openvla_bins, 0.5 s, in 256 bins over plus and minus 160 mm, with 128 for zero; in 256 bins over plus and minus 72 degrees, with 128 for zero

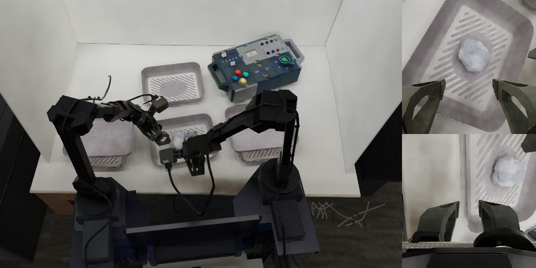R -22 86 1293, -1 21 98, -16 -96 21, 31. L -141 7 1327, 47 39 79, 56 56 -61, 67. Camera 1233, 0 -50 -86

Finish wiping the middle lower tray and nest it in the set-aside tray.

128 128 128 128 128 128 111 150 127 133 151 148 157 254
